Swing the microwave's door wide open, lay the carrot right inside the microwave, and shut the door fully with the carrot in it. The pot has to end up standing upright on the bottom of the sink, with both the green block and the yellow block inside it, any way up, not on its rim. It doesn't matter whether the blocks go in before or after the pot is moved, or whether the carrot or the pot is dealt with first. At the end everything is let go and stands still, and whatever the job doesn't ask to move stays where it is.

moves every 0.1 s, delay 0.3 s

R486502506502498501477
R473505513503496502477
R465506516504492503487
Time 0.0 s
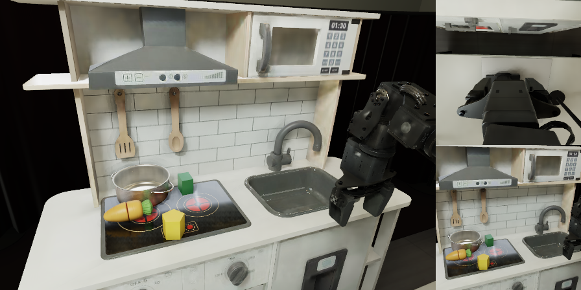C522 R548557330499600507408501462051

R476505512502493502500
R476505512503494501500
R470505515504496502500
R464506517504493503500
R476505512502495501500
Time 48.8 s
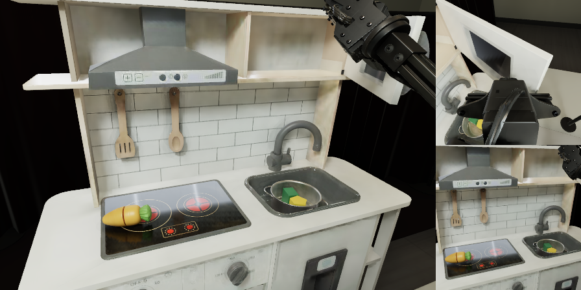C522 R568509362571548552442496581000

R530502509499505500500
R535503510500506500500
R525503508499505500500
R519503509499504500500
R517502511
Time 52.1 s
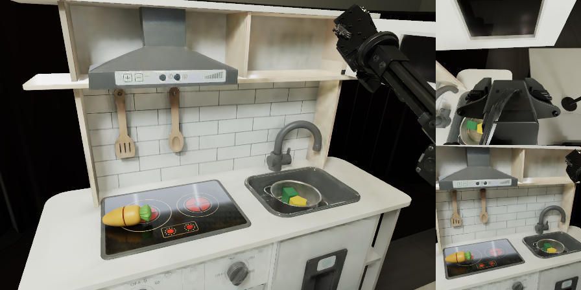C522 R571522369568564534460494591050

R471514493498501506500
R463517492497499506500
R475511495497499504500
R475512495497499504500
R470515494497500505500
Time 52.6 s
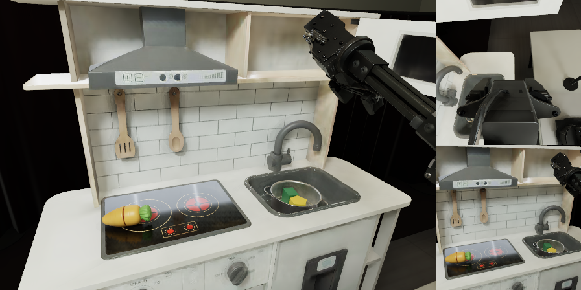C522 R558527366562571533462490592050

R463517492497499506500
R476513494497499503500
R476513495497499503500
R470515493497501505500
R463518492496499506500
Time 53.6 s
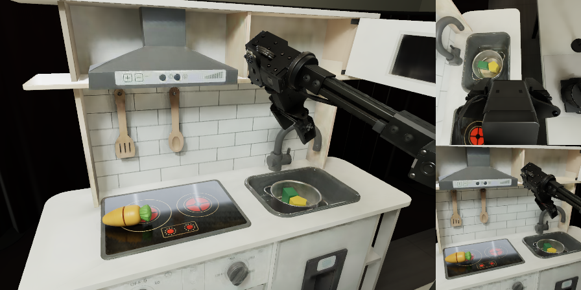C522 R533539362548583528465489593050

R476510494498499503500
R470512493498501506500
R464516493497499507500
R476511495498499504500
R476510496498499504500
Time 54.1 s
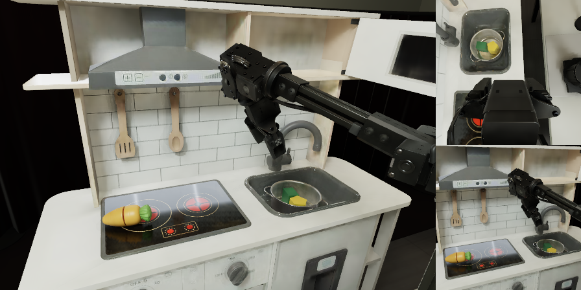C522 R519546360540589523467491594050

R469513496498501506500
R463516495498500507500
R476511496498499504500
R476510496498499505500
R469512496498500507500
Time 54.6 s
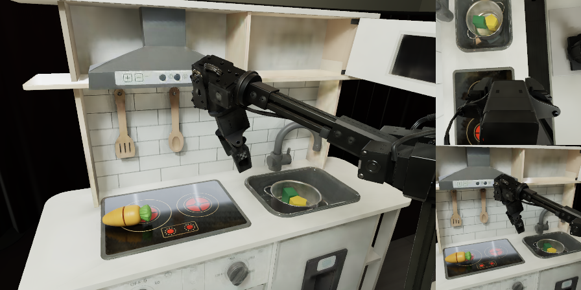C522 R505553358532593518469492595050

R463516495498500508500
R476512496498500505500
R476511497498499505500
R469512498498500507500
R463516497497500508500
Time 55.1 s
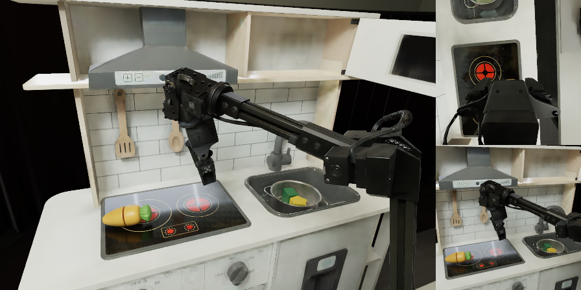C522 R493559358522596515470492595050

R475512496498500505500
R476512497498500505500
R469512498497500508500
R466515498497500508500
R476513497498500504500
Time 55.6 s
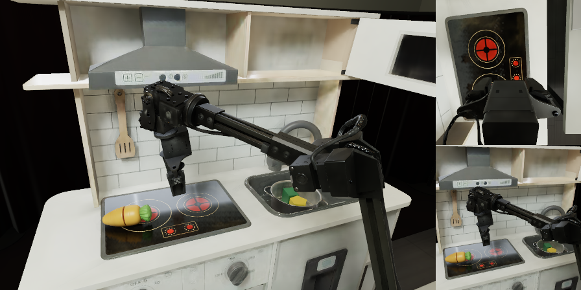C522 R480563358510599512473491596050

R480510497498500504500
R480508497498500505500
R482508497499500504500
R484508497499500503500
R486505496499499503500
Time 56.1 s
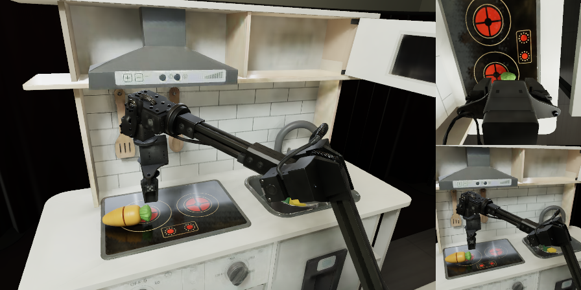C522 R468568359499600509475491596050

R489504497
R491504496499500502500
R491504496
R491503496499500502500
R491504496
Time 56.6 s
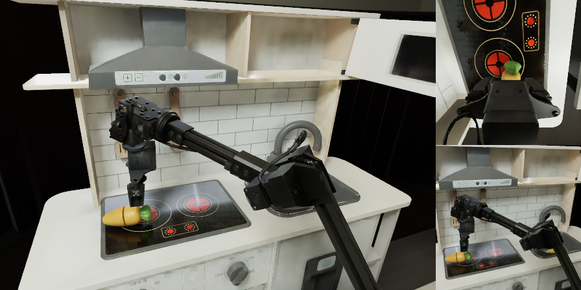C522 R463571359494600508476491597050

R494502496
R497501496
R498500496
R498500495
R499500496
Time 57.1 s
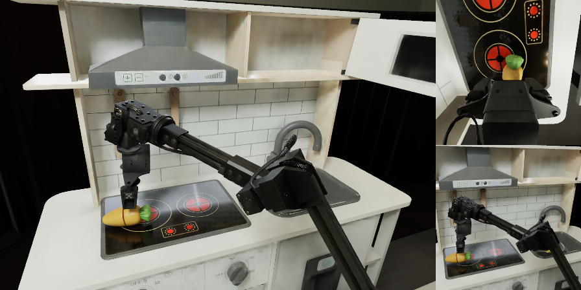C522 R460572359492599507476491597050

R499500497
hold
hold
hold
R500511500
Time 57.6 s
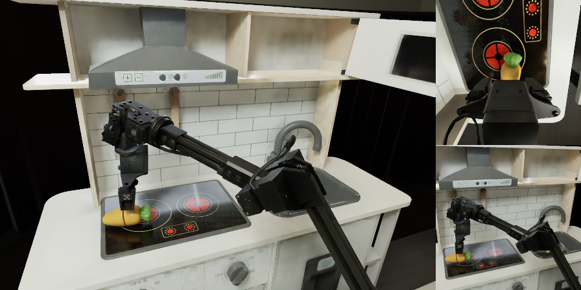C522 R460572358492599507476491597050

R500522500
R501527499
R500527498
R501513499
R501502499500500501471
R500498499500500501471
R500498500500500500483
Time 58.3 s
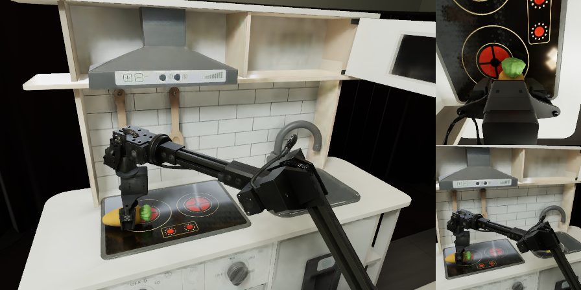C522 R459584359493599507476492597050

R500498500500500500486
R501498500500500500486
R501499500500500500486
R501488500
R502478498
R503472498
R502468499
